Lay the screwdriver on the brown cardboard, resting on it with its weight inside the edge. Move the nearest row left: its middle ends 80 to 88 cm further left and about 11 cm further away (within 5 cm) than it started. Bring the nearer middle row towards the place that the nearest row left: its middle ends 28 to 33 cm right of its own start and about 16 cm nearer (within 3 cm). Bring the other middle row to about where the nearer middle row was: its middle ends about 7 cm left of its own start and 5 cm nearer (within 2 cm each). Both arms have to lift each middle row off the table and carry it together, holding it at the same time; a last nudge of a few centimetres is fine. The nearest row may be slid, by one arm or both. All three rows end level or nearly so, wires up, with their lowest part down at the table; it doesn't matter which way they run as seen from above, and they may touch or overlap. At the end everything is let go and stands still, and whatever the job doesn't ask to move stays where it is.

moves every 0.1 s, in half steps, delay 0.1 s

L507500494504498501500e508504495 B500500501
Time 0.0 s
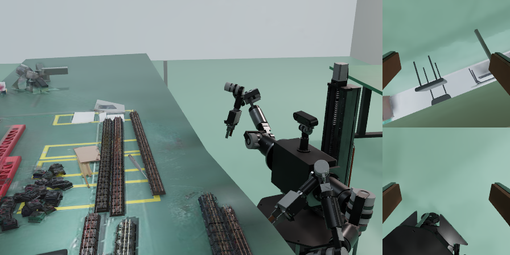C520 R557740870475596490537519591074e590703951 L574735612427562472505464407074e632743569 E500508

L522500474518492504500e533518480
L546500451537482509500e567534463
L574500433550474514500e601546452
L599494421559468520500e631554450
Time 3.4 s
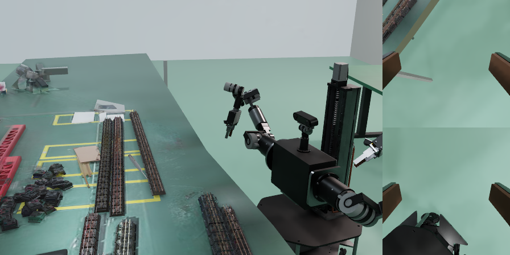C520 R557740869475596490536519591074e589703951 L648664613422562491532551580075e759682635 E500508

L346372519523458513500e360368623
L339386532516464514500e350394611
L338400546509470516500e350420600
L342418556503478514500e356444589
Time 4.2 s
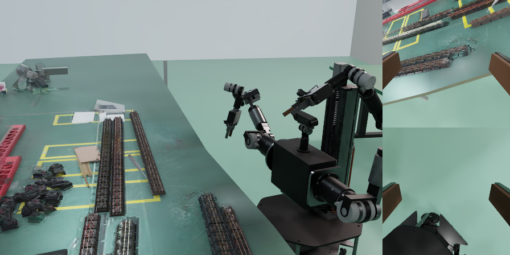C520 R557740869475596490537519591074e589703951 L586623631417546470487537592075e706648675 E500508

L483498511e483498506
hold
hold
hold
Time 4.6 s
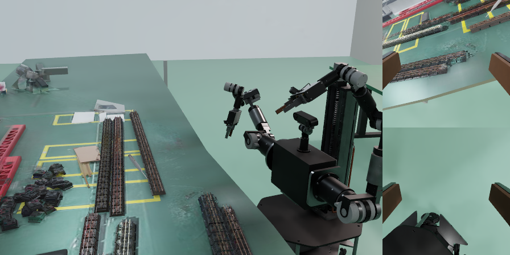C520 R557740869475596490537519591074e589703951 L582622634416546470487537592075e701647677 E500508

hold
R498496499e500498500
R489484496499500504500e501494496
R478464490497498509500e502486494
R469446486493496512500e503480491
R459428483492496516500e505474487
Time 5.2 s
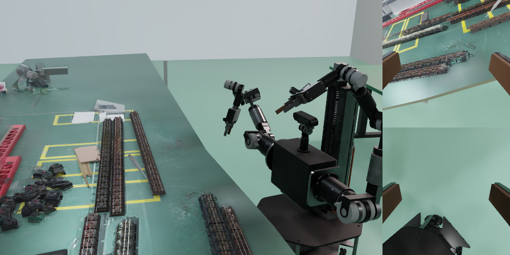C520 R553734868471595487535523591074e589700950 L582622634416546470487537592075e701647677 E500508

R455412479492496521500e504464482
R451396477494494523500e506460479
R449380477493494525500e507456475
R447362476491494529500e509452471
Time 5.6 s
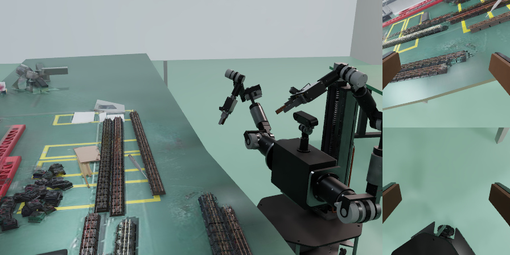C520 R543713863456588480526533591074e590693946 L582622634416546470487537592075e701647677 E500508

R451350477490492533500e510452467
R455336477491492535500e511448464
R461328479493492536500e510444457
R469320480493492536500e511442453
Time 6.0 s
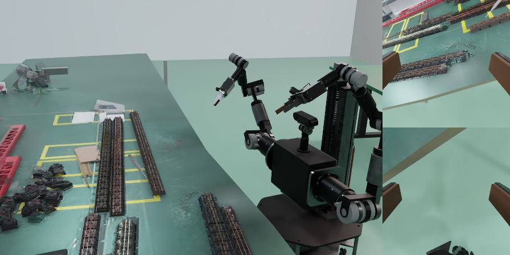C520 R532678858437572472510544589074e593682938 L582622634416546470487537592075e701647677 E500508

R477314483495492537500e511442448
R486314486494494538500e512444445
R494316487495494537500e513446441
R501322492498494535500e513446437
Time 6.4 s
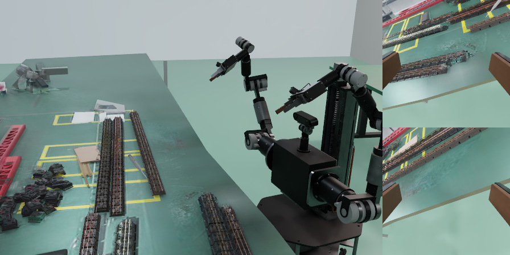C520 R527632855419547464490548587074e596668925 L582622634416546470487537592075e701647677 E500508

R505330493498496535500e512448432
R508342496499496532500e513452430
R509354499498496527500e513454426
R509370499499498525500e513458426
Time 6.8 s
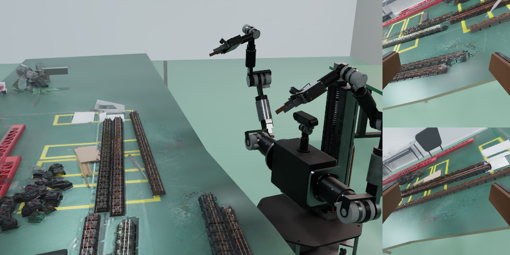C520 R529597855411526461475545586074e598658910 L582622634416546470487537592075e701647677 E500508

R506388500500500523500e512464428
R502406501501500520500e514468428
R496424500503500516500e515472426
R490444498502500511500e511476430
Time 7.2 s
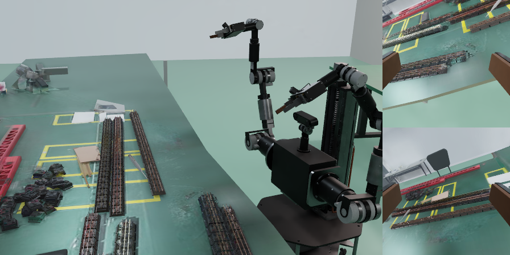C520 R529577856409513461469540586074e601651896 L582622634416546470487537592075e701647677 E500508

R484458496504500508500e511480430
R479474492504500506500e513482430
R476490485505498504500e513488443
R469500497506504500500e512490440
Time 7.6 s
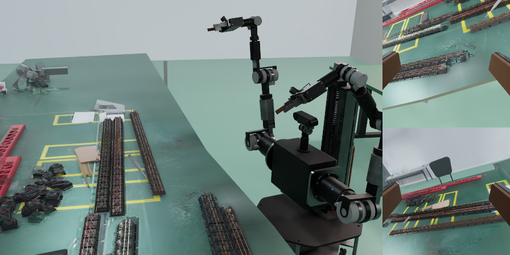C520 R525569855408508461466536587074e603646881 L582622634416546470487537592075e701647678 E500508

R468510494507504498500e517492438
R473518481507498498500e519494439
R471522485505500498500e526492431
R478526479506498496500e511498459
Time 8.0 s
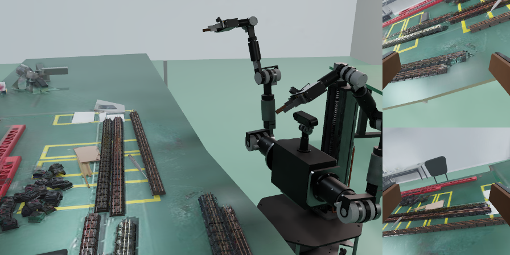C520 R518572854407511464468531590074e605645869 L582622634416546470487537592075e701647678 E500508

R480524486506498496500e502500473
R480520490505500498500e503500475
R486516493503500497500e505500481
R494510493e502500488
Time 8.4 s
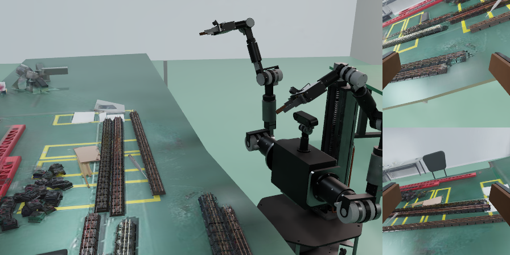C520 R514576851408515463469529591074e607644863 L582622634416546470487537592075e701647678 E500508

R499504497e505500491
hold
hold
hold
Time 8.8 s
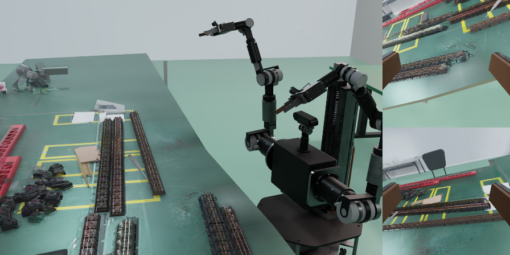C520 R513577851408515463469529591074e608644861 L582622634416546470487537592075e701647678 E500508

hold
R503504499502500501500e509500493
R512514492506500500500e528502481
R523532479513498499500e552504470
R529556462521494495500e570508460
R532586442529492491500e584512452
